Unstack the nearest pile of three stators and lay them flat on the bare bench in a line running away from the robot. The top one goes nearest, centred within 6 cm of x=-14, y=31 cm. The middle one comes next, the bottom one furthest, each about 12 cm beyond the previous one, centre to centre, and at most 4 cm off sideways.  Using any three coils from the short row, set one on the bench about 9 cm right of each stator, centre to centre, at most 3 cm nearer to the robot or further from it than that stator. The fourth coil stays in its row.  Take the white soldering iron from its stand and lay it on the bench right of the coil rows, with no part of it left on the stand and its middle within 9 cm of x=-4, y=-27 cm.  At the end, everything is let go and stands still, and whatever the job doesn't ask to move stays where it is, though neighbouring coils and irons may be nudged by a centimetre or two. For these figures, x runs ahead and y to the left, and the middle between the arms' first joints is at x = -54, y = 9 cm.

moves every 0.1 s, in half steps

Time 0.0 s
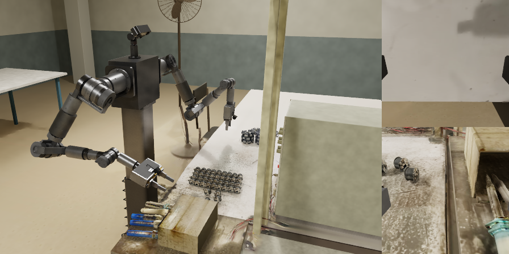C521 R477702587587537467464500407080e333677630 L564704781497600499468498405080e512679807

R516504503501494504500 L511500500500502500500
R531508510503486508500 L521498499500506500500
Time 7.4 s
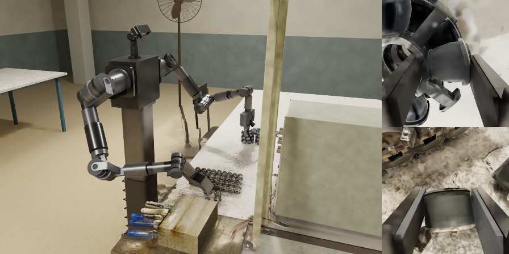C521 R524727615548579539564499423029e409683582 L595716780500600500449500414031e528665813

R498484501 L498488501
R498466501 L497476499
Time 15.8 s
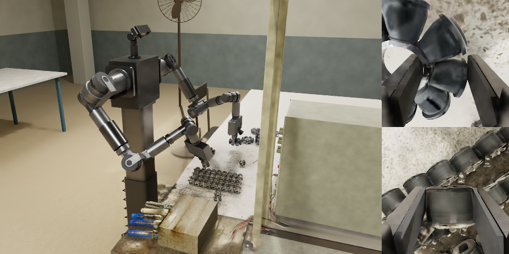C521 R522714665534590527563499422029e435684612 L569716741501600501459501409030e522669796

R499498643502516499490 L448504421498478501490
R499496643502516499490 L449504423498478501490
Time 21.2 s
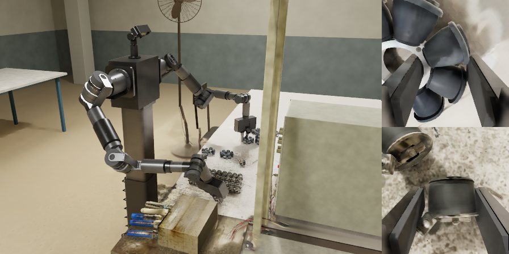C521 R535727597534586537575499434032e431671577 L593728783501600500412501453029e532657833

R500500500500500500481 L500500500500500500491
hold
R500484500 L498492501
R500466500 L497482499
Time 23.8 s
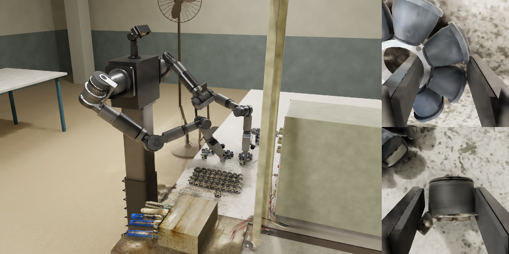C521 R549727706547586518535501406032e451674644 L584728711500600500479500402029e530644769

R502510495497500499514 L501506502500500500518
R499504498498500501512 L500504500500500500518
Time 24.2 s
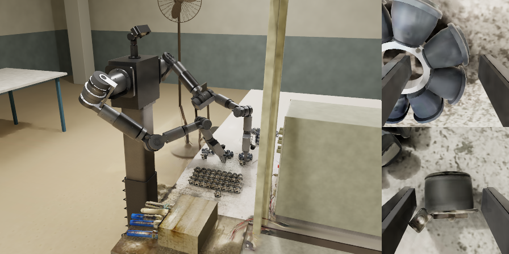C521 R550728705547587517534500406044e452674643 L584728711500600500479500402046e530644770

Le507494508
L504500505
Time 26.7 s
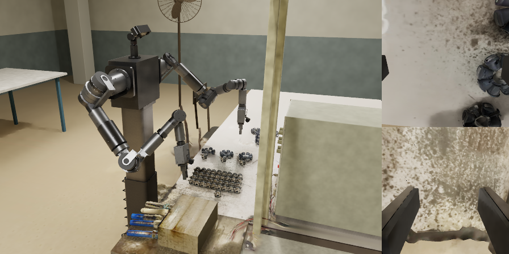C521 R493710614512594468482471406039e433681597 L581698750501600500479500402078e538651810

R429496379488520513500 L499498522
R429496381487522511495 L500500511
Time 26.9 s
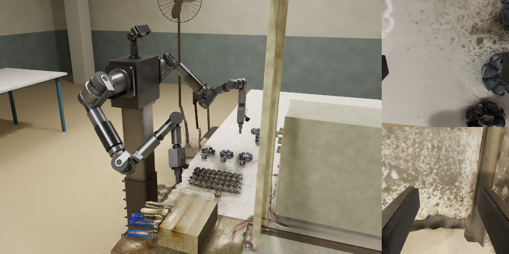C521 R487709604506593465478467408039e429680592 L581698752501600500480500402079e538651812

R429496381487522511495
R431510387491516510500
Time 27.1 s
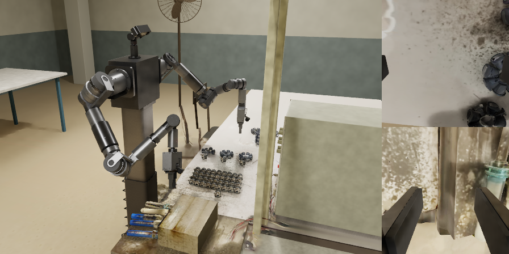C521 R478709589498592460471461413035e422679584 L581698752501600500480500402079e538651812

R437522395492514507500
R452526426495508504500
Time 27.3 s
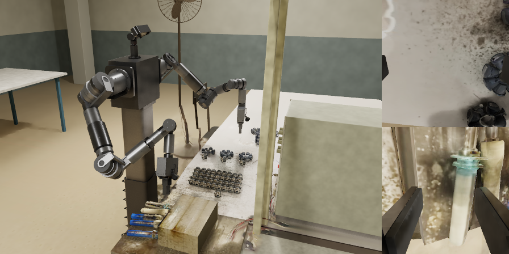C521 R473712580495590458468458415035e415679578 L581698752501600500480500402079e538651812

R471524455
R484514478
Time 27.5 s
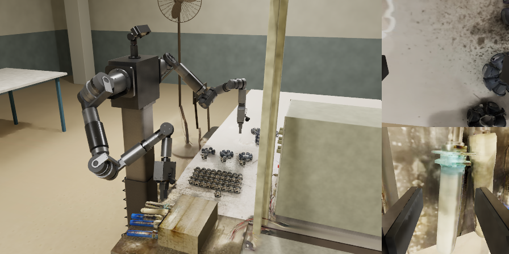C521 R470714576495590457468458415035e411679576 L581698752501600500480500402079e538651812

R493504492
hold
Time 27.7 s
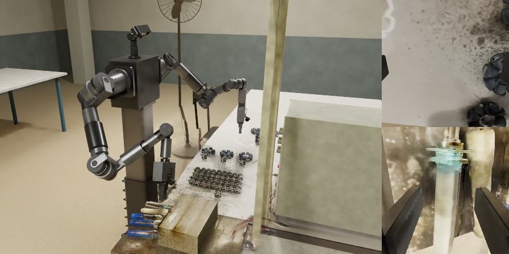C521 R470714576495590457468458415035e410679576 L581698752501600500480500402079e538651812

hold
R492512496501508502500
R487526492499514503500
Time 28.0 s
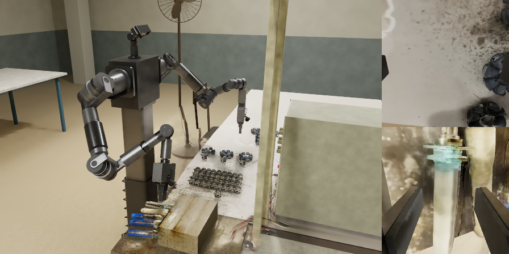C521 R469716575492590458465458416035e410679576 L581698752501600500480500402079e538651812

R490532489498508501500
R493534488
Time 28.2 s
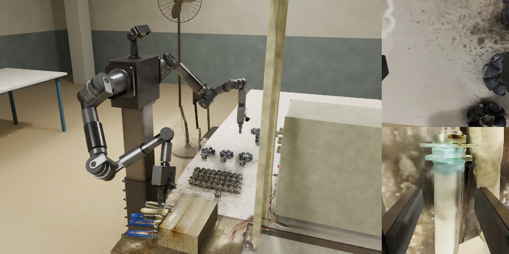C521 R469719574492590458464458417035e408680577 L581698752501600500480500402079e538651812

R492524490
R493514492
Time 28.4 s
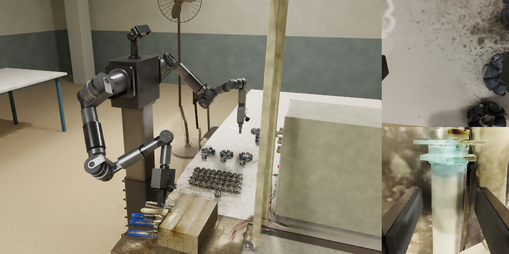C521 R468721573492590458464458417035e406680577 L581698752501600500480500402079e538651812

R497508497500502500477
R497504499501500502477
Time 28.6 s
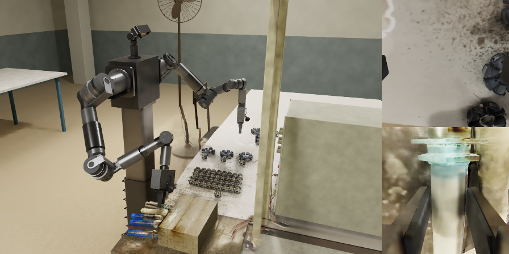C521 R468722572491590458463457417023e406680577 L581698752501600500480500402079e538651812

R500502500501500502490
R500502500500500500490
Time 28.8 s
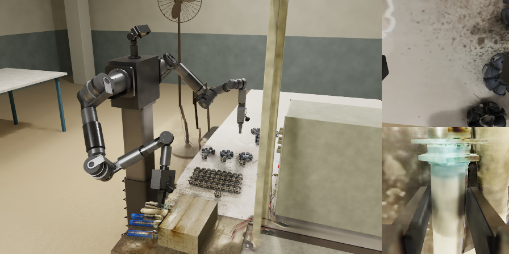C521 R468722572491590457463457417022e406680577 L581698752501600500480500402079e538651812

R500502500500500500490
hold
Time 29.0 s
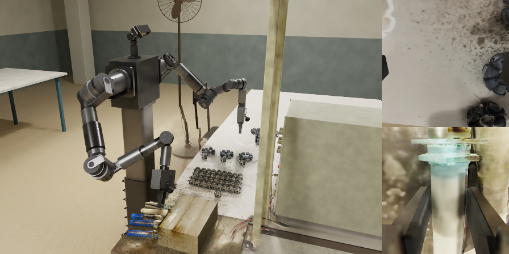C521 R468722572491590457463457417022e406680577 L581698752501600500480500402079e538651812

R489488504
R478476510
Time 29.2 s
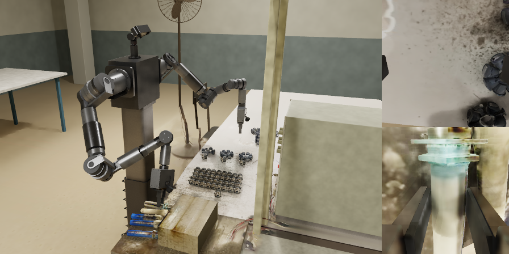C521 R466720573491590458464457417022e405680577 L581698752501600500480500402079e538651812

R451476524511500494490
R424482538520500491490
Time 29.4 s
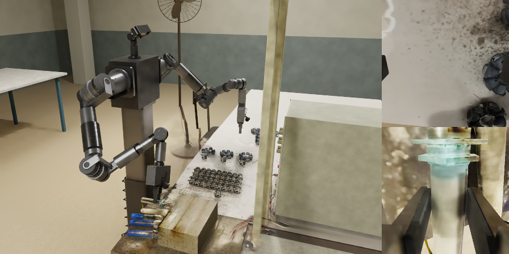C521 R461718577494593463463463415022e400680576 L581698752501600500480500402079e538651812

R435488545528494490490
R459492551536488489490
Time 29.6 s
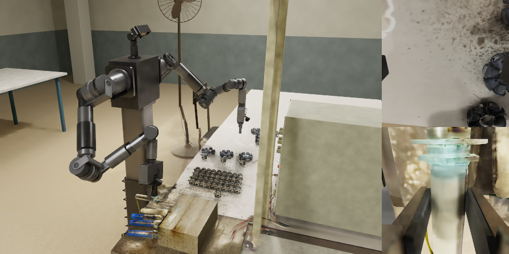C521 R455717583499597475464476410022e392680576 L581698752501600500480500402079e538651812

R492496554549480489490
R519500559557474488490
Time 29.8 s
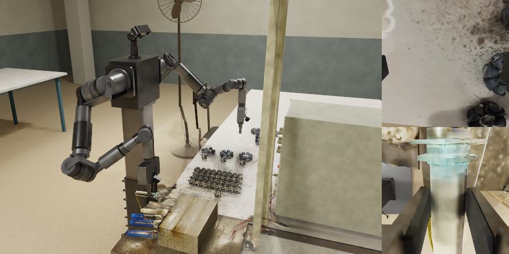C521 R456716589505600495474496404022e387680576 L581698752501600500480500402079e538651812

R534502552557474488490
R539502548557472488490
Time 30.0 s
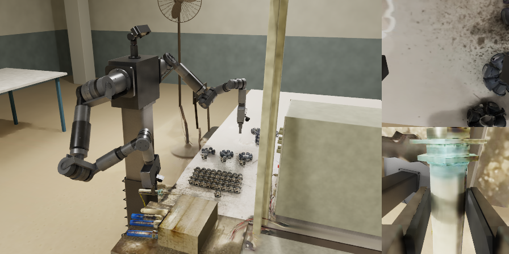C521 R460716595510598517485519403022e386681576 L581698752501600500480500402079e538651812

R573506544539470496490
R606508540522466503490
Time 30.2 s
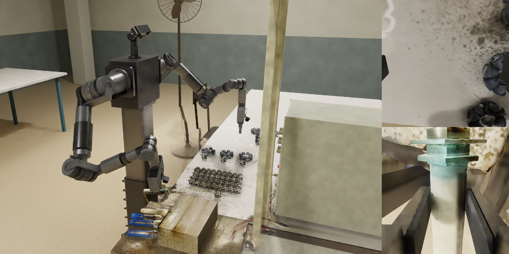C521 R468718600506595531497531405022e393681577 L581698752501600500480500402079e538651812

R631504540517462500490
R641502532513464502490
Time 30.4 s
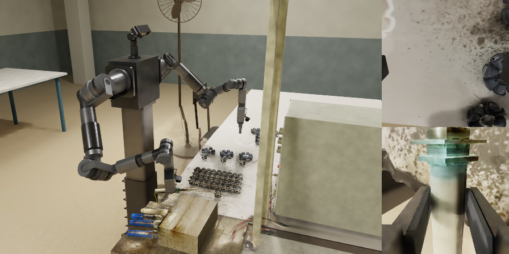C521 R481719603501593537510537408022e408680579 L581698752501600500480500402079e538651812

R624508525511466502490
R609512520513468500490
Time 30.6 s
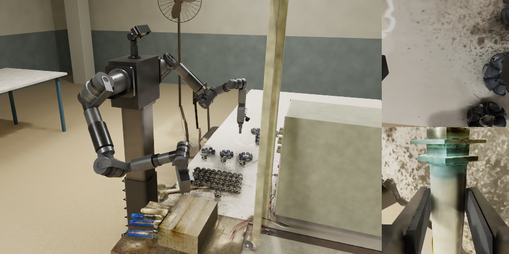C521 R491720605496592540520540410022e420678580 L581698752501600500480500402079e538651812

R551524511506482500490
R500534500
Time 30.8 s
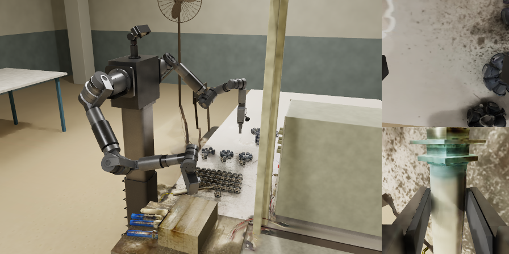C521 R498722606493591542527542413022e428675582 L581698752501600500480500402079e538651812

R483530495
R486520497
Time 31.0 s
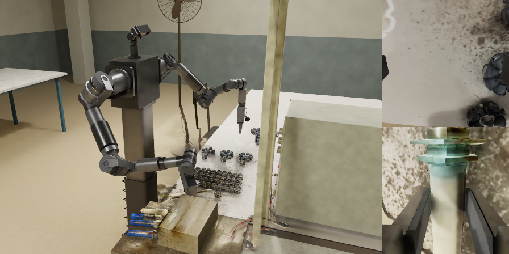C521 R496726606493591542527542413022e425677582 L581698752501600500480500402079e538651812

R494510500500500500514
R498504501500500500508
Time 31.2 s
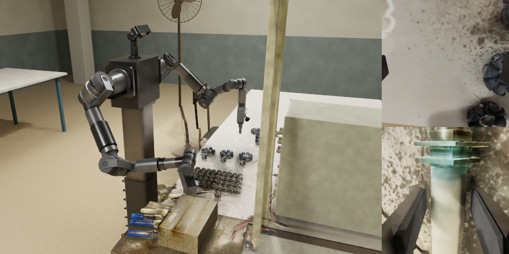C521 R496727606493591542527542413030e424677582 L581698752501600500480500402079e538651812

hold
hold
